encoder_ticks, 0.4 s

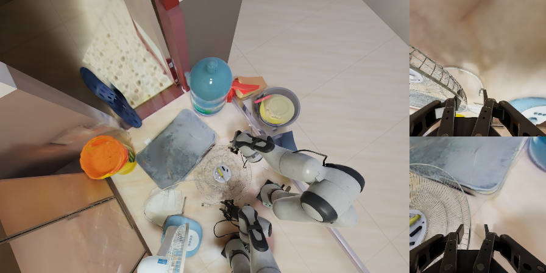R joints -48 12 30 -149 82 165 -117, 444 -351 63, 42 24 -88, 33 -94 -9, 45. L joints -61 -1 3 -168 82 138 12, 251 41 62, 60 27 -75, -50 86 -9, 45. Camera 528 -131 1191, 10 -14 -99, -81 -59 0
1506,2186,2393,357,2983,3926,718,45,1354,2035,2077,136,2984,3618,2184,45

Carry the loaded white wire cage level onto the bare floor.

1501,2172,2401,339,2989,3909,709,45,1356,2025,2078,142,2978,3623,2194,45
